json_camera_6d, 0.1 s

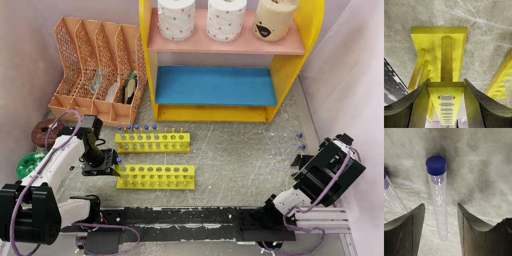R 408 166 1002, -3 39 92, -12 91 -39, 37. L -271 149 909, 9 52 85, 0 -85 52, 37. Camera 942, 4 -52 -85
{"right": {"position": [0.408, 0.166, 1.002], "rotation": [0.992, 0.122, -0.025, -0.122, 0.911, -0.393], "gripper": 0.037}, "left": {"position": [-0.271, 0.149, 0.909], "rotation": [-0.996, 0.046, 0.076, 0.000, -0.853, 0.523], "gripper": 0.037}}

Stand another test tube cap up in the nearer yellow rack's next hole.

{"right": {"position": [0.407, 0.166, 1.002], "rotation": [0.993, 0.116, -0.019, -0.115, 0.915, -0.387], "gripper": 0.038}, "left": {"position": [-0.271, 0.149, 0.909], "rotation": [-0.996, 0.044, 0.078, 0.003, -0.853, 0.523], "gripper": 0.018}}
